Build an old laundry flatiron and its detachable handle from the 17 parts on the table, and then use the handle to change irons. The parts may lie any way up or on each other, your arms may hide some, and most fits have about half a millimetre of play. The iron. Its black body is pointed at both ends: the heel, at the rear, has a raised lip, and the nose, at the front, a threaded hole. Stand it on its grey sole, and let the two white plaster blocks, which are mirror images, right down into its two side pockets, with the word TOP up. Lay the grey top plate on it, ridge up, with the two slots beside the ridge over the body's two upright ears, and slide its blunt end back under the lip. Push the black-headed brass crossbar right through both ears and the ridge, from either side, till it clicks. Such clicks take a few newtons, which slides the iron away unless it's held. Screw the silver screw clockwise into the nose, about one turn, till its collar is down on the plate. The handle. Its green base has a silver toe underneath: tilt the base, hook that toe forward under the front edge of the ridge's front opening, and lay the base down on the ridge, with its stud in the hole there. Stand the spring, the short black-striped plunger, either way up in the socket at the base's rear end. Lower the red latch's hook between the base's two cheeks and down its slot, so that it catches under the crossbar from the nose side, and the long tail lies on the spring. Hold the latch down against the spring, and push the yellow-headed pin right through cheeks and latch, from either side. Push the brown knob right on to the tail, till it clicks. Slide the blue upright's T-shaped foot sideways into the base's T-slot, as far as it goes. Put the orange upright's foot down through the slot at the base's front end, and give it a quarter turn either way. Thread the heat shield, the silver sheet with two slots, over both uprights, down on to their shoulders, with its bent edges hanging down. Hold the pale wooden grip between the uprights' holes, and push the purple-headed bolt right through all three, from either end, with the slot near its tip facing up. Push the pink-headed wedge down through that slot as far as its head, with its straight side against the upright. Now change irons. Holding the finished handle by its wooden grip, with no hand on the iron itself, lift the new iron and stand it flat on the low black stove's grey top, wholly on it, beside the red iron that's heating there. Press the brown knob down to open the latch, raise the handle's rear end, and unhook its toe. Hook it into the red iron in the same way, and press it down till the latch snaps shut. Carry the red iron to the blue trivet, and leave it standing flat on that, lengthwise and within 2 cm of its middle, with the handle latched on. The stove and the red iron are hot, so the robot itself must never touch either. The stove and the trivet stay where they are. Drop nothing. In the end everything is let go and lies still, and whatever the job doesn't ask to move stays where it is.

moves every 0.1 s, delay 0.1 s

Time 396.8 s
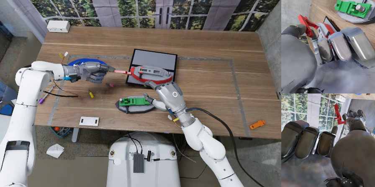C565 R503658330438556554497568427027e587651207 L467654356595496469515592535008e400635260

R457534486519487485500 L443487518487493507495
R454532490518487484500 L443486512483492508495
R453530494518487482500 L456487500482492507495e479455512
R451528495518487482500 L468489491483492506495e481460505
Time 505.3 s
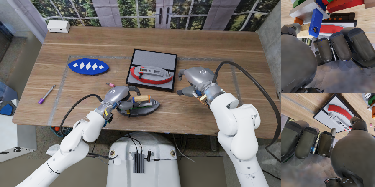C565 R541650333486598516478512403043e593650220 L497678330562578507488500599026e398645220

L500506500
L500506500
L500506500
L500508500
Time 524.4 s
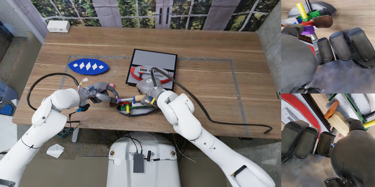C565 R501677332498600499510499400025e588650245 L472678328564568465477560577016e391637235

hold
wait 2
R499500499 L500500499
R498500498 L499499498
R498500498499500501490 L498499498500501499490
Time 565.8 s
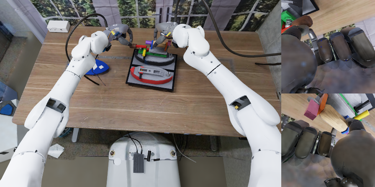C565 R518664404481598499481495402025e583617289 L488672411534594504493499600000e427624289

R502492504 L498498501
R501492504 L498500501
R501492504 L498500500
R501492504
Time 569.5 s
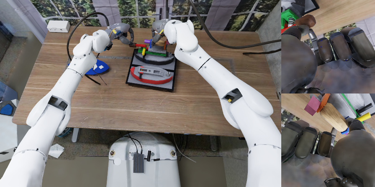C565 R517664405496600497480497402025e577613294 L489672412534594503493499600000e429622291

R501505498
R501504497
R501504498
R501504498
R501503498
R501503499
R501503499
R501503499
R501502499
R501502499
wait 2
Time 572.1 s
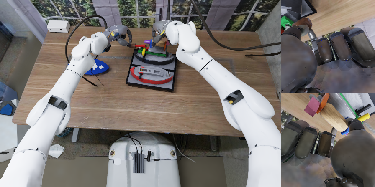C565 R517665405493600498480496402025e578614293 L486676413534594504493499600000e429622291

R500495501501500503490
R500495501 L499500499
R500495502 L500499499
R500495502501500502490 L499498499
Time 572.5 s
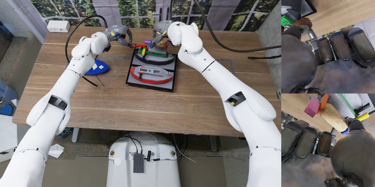C565 R517665404490599498480496402025e580615292 L487675413534594504493498600000e429622291

R501494502501500503490 L499497499
R502494502502500503490 L500496499
R502494502502500504490 L500496500
R502494501502500505490 L500495500
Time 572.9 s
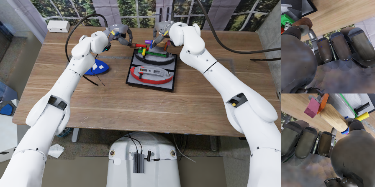C565 R518664404487599498480496402025e581616291 L487674413534594504493498600000e429622291

R503493501502500505490 L500494500
R503493502502500504490 L500492500
R503493502502500504490 L500492499
R502494502502500503490 L499495500
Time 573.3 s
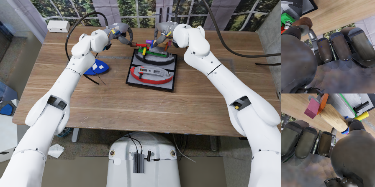C565 R519664404481598499481496402025e583617289 L488672412533594503494499600000e428622291

R501494502 L499498500
R500494502
R500494503
R500494503
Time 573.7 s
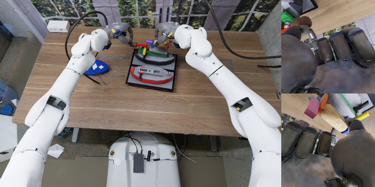C565 R519664404480598500481496402025e584618288 L488671412534594504494499600000e428622291

R500494503
R500495503
R500495503
R500496502
R500496502
R500497502
R500497501
R500497501
R500497501
R501499500500501502490 L500492500
R502501500501502504490 L500484500
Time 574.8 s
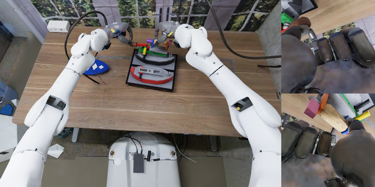C565 R519663404479598501481496402025e584618288 L488670412534594503493499600000e428622291

R504502499501502506490 L497474502
R505503497501501508490 L494468503
R506501497501500508490 L485465506
R506502496501500508490 L479465507
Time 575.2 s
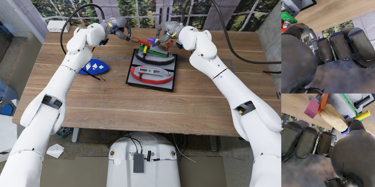C565 R521662404470595503479497402025e587620285 L485662412534594502493500600000e425620291

R506501496501500508490 L479472507
R506502496501500508490 L485478506
R503501497501500506490 L494487503
R500501498501500505490 L498494502
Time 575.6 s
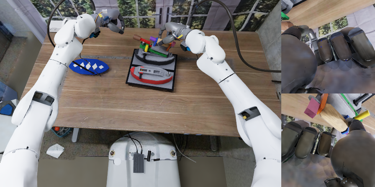C565 R524661404460591505479496402025e590623282 L478653414534594503493499600000e422617292

R495499498 L501497500
R492499499 L501497500
R492495498 L501497501
R494490498 L501498501
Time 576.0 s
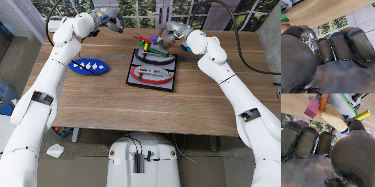C565 R523659404456590507479497402025e590623281 L478653414534594503493499600000e421616292

R495486497 L501498501
R497483497 L502498500
R496487486 L502499500
R495493476499499499490
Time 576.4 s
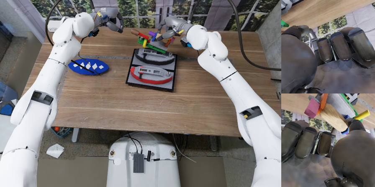C565 R522652404457590507479497402025e591622281 L477652414534594503493499600000e421616292

R492502464
R490509457498498499490
R490511454498497499490
R491511454498497499490
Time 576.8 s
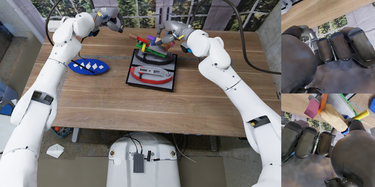C565 R519649391457590507480498402025e596624275 L478652414534594503493499600000e421616292

R492510455
R491511454
R493518468
R496525482
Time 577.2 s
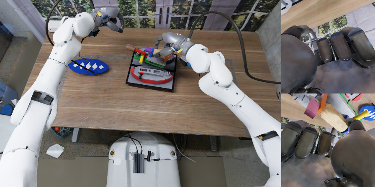C565 R516651376458590506481498402025e602627267 L478652414534594503493499600000e421616292

R499520491
R499513494
R498508496
R499508496
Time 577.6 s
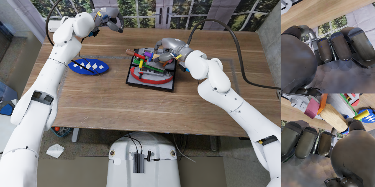C565 R516654374458590506481497402025e602628264 L478652414534594503493499600000e421616292

R499508496
R499508496
R499506497
R500504498
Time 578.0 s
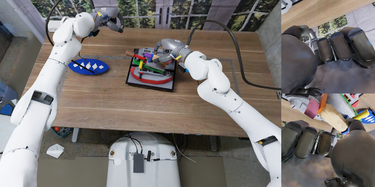C565 R516655373458590505481497402025e602629264 L478652414534594503493499600000e421616292

R500502499
hold
hold
hold
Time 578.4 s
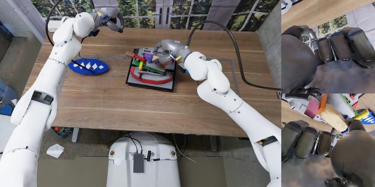C565 R516656373458591505482496402025e602629264 L478652414534594503493499600000e421616292

hold
R499502499
R498503499500499501490
R498504499
R499504500
R499503501
R499503501
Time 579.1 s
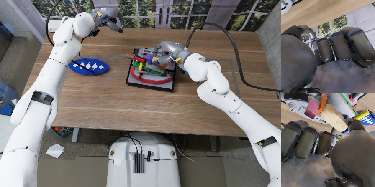C565 R516658372457590504482496402025e602629263 L478652414534594503493499600000e421616292

R499503500
R499503500
R499505500
R499506500
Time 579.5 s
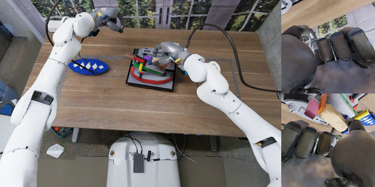C565 R516659372457590504482496402025e602630263 L478652414534594503493499600000e421616292

R501506499
R502505499
R505504499500500499490
R507504499
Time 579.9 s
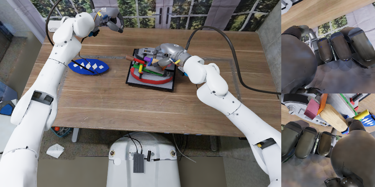C565 R516661372457590504483497402025e602630262 L478652414534594503493499600000e421616292

R504503499
hold
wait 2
R498502500499500496490
R496503501498500491490
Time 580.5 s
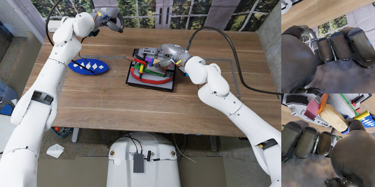C565 R518662372459591504482497402025e603630262 L478652414534594503493499600000e421616292

R491502500498499490490
R489502501498499491490
R489503500498500491490
R491504500498500492490
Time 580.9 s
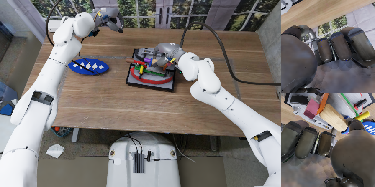C565 R516663373472596502482497402025e600627269 L478652414534594503493499600000e421616292

R491505499498499493490
R493505501499500493490
R493505500499500494490
R494506499498499495490
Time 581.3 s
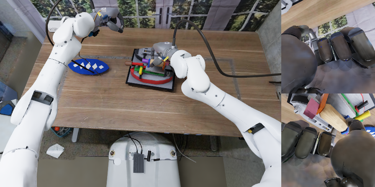C565 R513664373482598501481497402025e596626274 L478652414534594503493499600000e421616292

R497504499499500497490
R499503500
R499503498
R499503498
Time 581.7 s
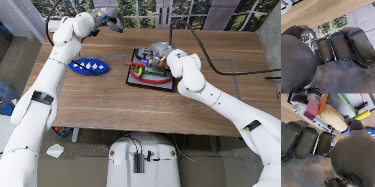C565 R512665374485599501481498402025e594625277 L478652414534594503493499600000e421616292

R499503498
R499503498
R499503498
R500502498
R500501499
R500500500
R500501500500500500529
R500501500500500500529
R500501499500500500521
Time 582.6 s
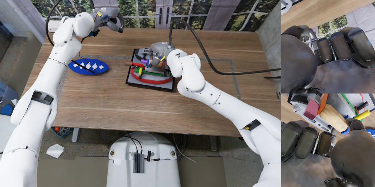C565 R512665373485599500481497402036e594625277 L478652414534594503493499600000e421616292

hold
R500498501
R500498501
R500498501
R500498501
R500498501
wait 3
R503491500 L505500496504502501514
R506482499 L511501491508505503513
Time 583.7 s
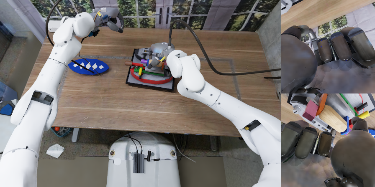C565 R512665373485599500481497402047e595624277 L478652414534594504494498600001e421617291

R513472499500503502500 L522503479510508508511
R518466498499506504500 L533505469510511511500
R523472495496513508500 L545503459507511513513
R527480494494519511500 L548504455503509516512
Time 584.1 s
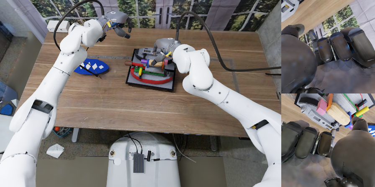C565 R517655372481598499474494404047e598621276 L488652406523596514506485599016e418622287

R537485489493518510500 L549501450499507515526
R546485486494514508500 L548500448496506513522
R554484484500501501500 L542499451494504510515
R555487480505489494500 L536498454493503508508
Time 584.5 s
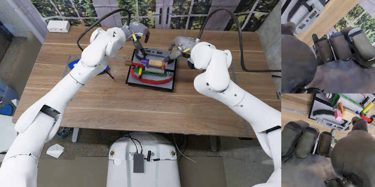C565 R533648367469595496458483411047e604619270 L505654386504600509517490598045e421625286

R548492480507485490500 L526497466494502506500
R539497480507485489500 L519497475496501505500
R527500484505488492500 L509497489498500503500
R521501488503491494500 L504498497
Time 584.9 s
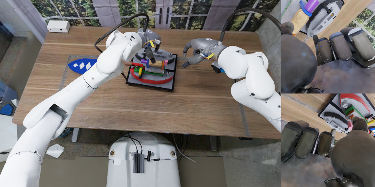C565 R549645360481598500476495403047e618613252 L515654373495600501519500598050e426624288

R512502494501495497500
R507502499e500502496
R502502500e498505500
hold
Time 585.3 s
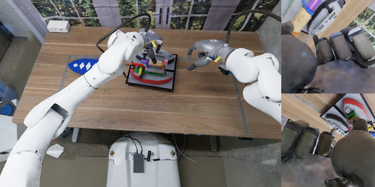C565 R553645358485599501482498402047e621610247 L515654373495600501519500598050e427624289

hold
R501501499
hold
hold
hold
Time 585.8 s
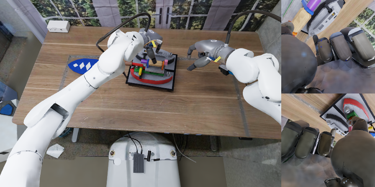C565 R553645357484599501482498402048e621610247 L515653373495600501519500598050e427624289

L497507501500500500496
L494514501
L493520501500500500495
L493523501
L495520500
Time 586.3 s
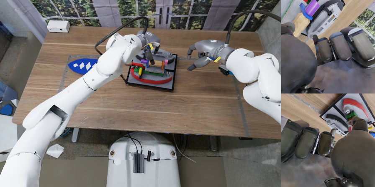C565 R553645357484599501482498402048e621610247 L513658374495600502519499598045e425625287

L497517499
L500514498500500500493
L500514499500500500493
L499509499
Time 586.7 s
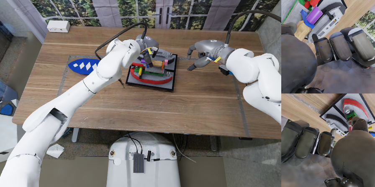C565 R553645357484599501482498402048e621610247 L512664374495600502519499598038e424627286

L499504499
L500502500500500500464
L500501500500500500464
L500501500500500500477
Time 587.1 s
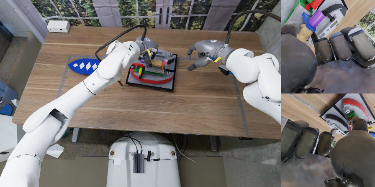C565 R553645357484599501482498402048e621610247 L512665374495600501519500598026e424628285

L501501499500500500477
L501501499500500500477
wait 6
L500493500
L500486500
L500480501
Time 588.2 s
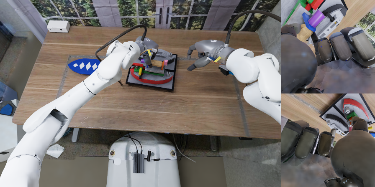C565 R553645357484599501482498402048e621610247 L512665373495600501519500598026e424628285

L501476503
L502477505
L502481507503500498490
L501486506
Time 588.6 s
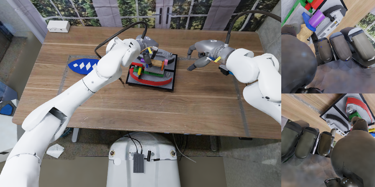C565 R553645357484599501482498402048e621610247 L512662372494600499519502598026e424627286

L501487506
L501487506
L501487506
L501490505
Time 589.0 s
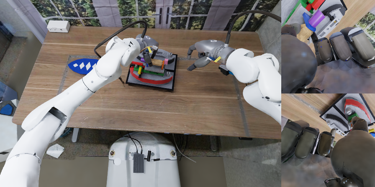C565 R553645357484599501482498402048e621610247 L512661373494600500519501598026e424626286

L501494503
L500497501
hold
hold
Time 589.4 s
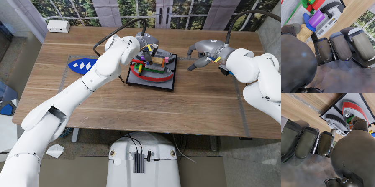C565 R553645357484599501482498402048e621610247 L512659374495600501519500598026e424626287

hold
hold
hold
hold
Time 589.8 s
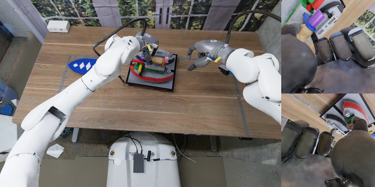C565 R553645357484599501482498402048e621610247 L512659374495600501519500598026e424626287

hold
hold
hold
hold
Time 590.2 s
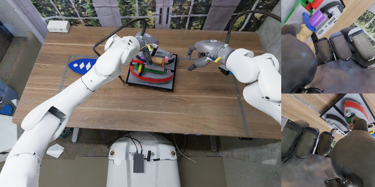C565 R553645357484599501482498402048e621610247 L512659374495600501519500598026e424626287

hold
hold
hold
hold
